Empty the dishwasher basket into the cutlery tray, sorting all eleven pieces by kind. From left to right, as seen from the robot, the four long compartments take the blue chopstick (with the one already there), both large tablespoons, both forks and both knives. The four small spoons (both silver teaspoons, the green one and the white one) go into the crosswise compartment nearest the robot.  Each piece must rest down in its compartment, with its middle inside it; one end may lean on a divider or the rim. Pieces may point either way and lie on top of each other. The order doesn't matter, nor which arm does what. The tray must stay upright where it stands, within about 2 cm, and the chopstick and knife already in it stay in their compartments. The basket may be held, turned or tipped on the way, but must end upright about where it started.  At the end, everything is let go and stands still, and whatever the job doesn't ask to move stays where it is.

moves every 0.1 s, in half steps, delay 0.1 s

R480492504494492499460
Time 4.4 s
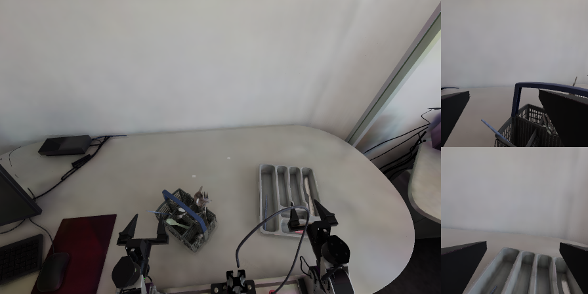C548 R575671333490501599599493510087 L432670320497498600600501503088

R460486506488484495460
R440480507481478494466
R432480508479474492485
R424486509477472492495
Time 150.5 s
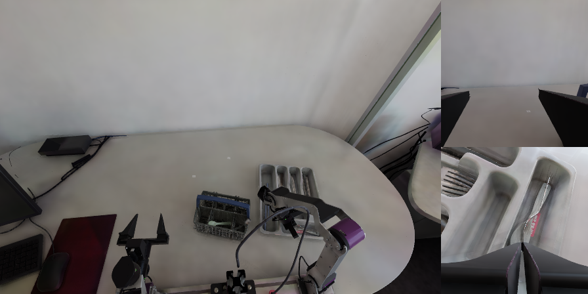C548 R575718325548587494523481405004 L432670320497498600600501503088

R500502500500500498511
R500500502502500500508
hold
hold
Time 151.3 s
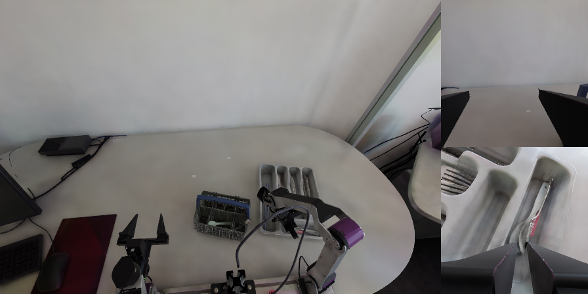C548 R574717325549587495524481405014 L432670320497498600600501503088

R457452508508476521500
R456460500506472526531
R458460498508472525531
R458464498508472525520
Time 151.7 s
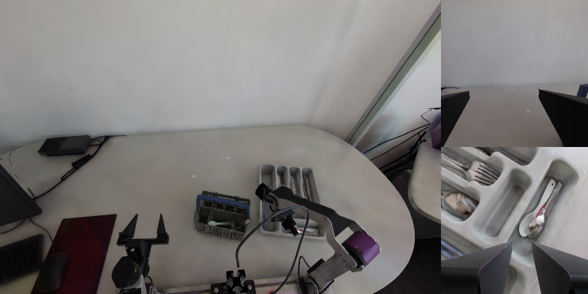C548 R566707326535593507544490411041 L432670320497498600600501503088

R458468498508470525500
R460470498508470527500
R460472498510472527500
R462472497510472525500
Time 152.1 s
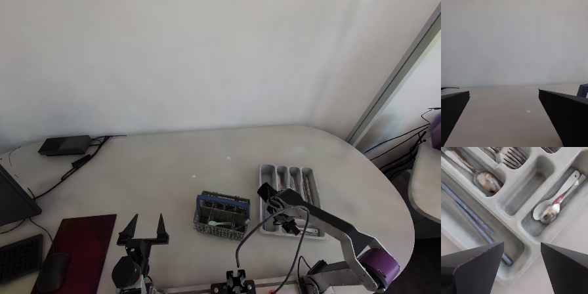C548 R559703326519597515560501420045 L432670320497498600600501503088

R461474495510470525500
R461474493510472525500
R463474493510472525500
R463476493508470525500
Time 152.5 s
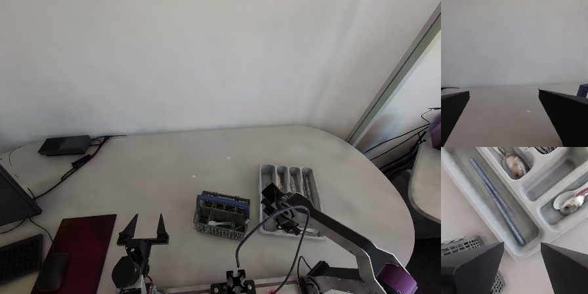C548 R551698325499597523573516433045 L432670320497498600600501503088

R463476493508472525500
R465476491510474525500
R465476491510472525500
R465476491510472525500
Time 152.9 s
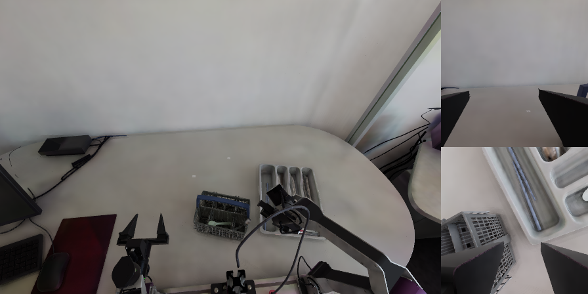C548 R544694323478594526581532451045 L432670320497498600600501503088

R467478491510474525500
R481486494507484515500
R484488495507486513500
R479486494505482516500
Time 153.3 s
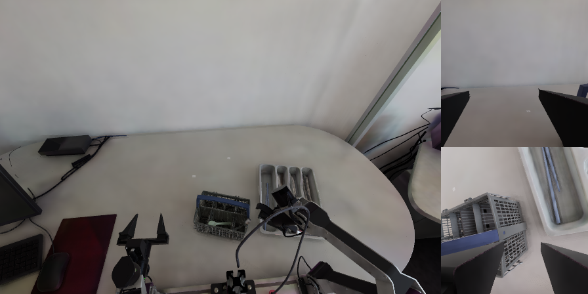C548 R538690322462589526582545466045 L432670320497498600600501503088

R479486494505484516500
R490492497505492510500
R492494497505492508500
R490492495505490510500
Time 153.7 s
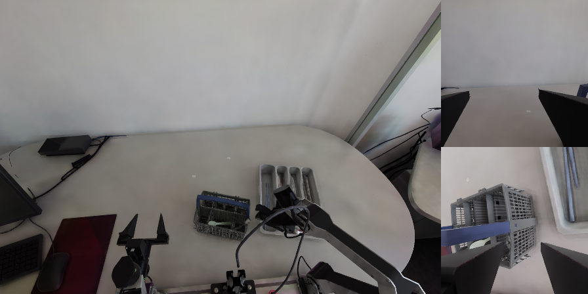C548 R535689321453585525581553474045 L432670320497498600600501503088

R488490495505488512500
R488490495505488510500
R488490497503490510500
R490492497503492508500
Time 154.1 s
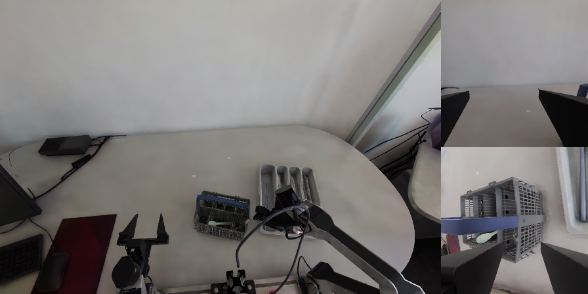C548 R532687320446581523579558482045 L432670320497498600600501503088

R496496500
hold
hold
hold
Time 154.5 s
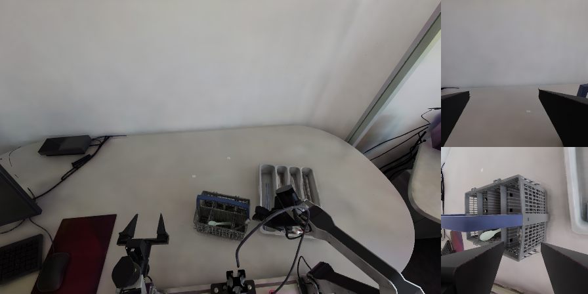C548 R531687320444580523578560484045 L432670320497498600600501503088

R490512503500500504485
R482524506501502506485
R482528502498502504491
R486528499
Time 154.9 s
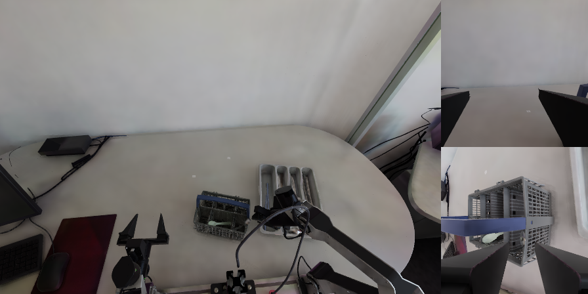C548 R529689321441577525576563484031 L432670320497498600600501503088

R486524501
R488520503
R490518503
R492516503
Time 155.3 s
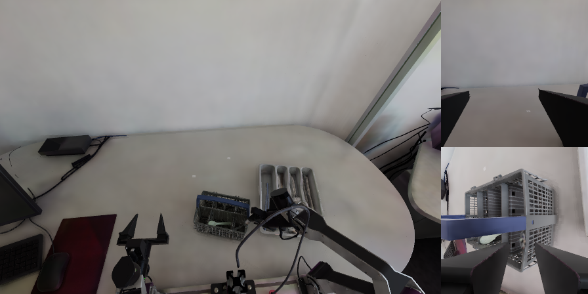C548 R527692322440577524576564485031 L432670320497498600600501503088

R490518501
R490518501
R494514501
R498508500500500498469
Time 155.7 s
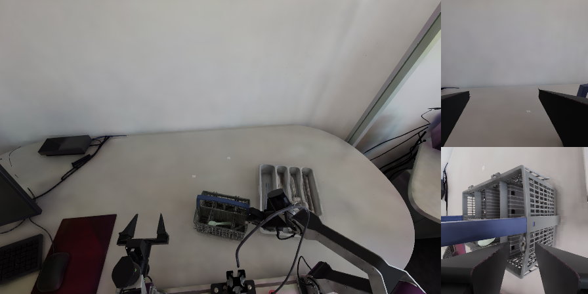C548 R525694322440577524576564485031 L432670320497498600600501503088

R500506500500500498469
R498504500500500500483
R500504498
R500504498
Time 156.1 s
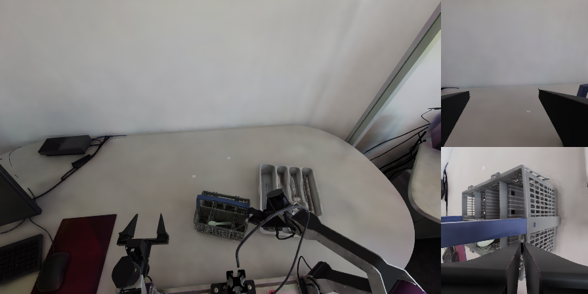C548 R525694323440576524576564485004 L432670320497498600600501503088

R502506498
R502504498
R502504498
R502504498
R500504498
R502504498
hold
R502504498
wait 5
R490492501497500494497
R478482504499502490497
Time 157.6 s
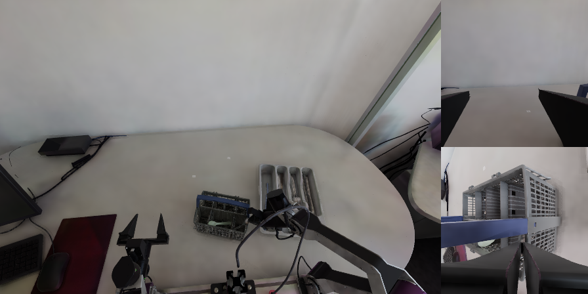C548 R524694323441577525576564485004 L432670320497498600600501503088

R472460496503504492497
R471440491508504495497
R473410488510504497497
R475384492510506499497
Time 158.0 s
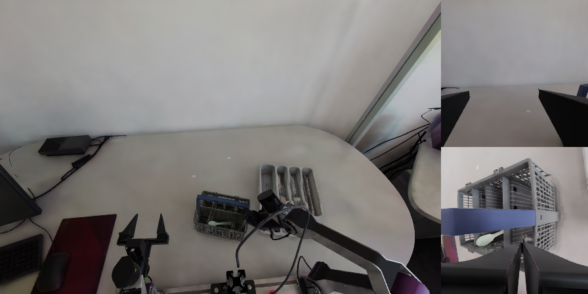C548 R522690320452584525582554480003 L432670320497498600600501503088

R476364498510510503498
R482358500510514505498
R498374500508516505498
R510394501507516505498
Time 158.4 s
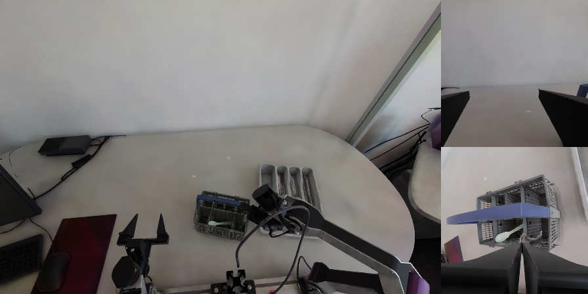C548 R521670318458585532582551474003 L432670320497498600600501503088

R508430503505508508498
R496456504505502510498
R494474505505500508498
R496478502505500508498
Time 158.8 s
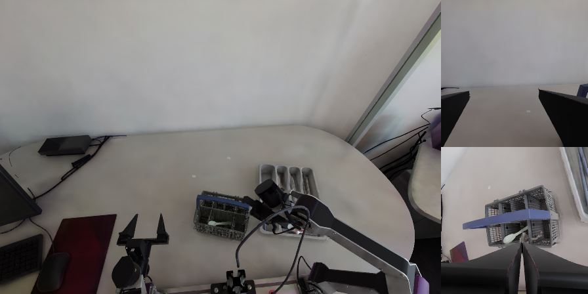C548 R523664318459585534581550471003 L432670320497498600600501503088

R494478503505500508498
R494478503505500508498
R496480502505500506498
R496486502
R498492502
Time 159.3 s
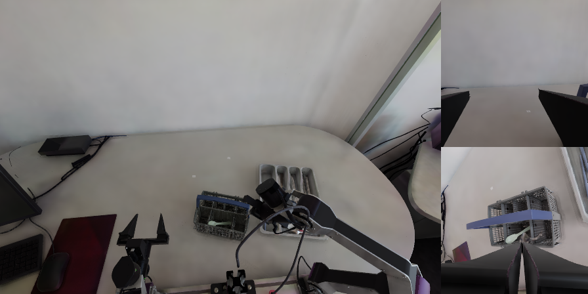C548 R522662318458584535580552472003 L432670320497498600600501503088

hold
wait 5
R514498501492506505498
R526494504485510507498
R549494510477518510498
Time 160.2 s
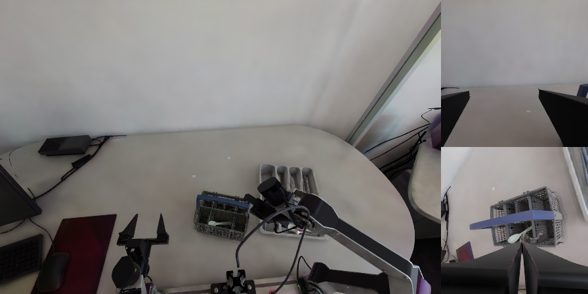C548 R524661319456583533577554467003 L432670320497498600600501503088

R561496513473520510498
R572502516471522513498
R574504518471522515498
R576510517473520516498
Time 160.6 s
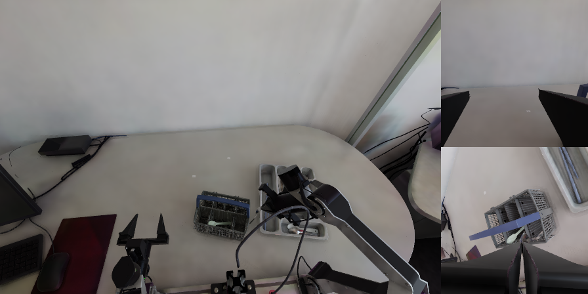C548 R536660322451584523566554448003 L432670320497498600600501503088

R574514518473520516498
R574520516473520516498
R571526514471520517498
R570530514469520517498
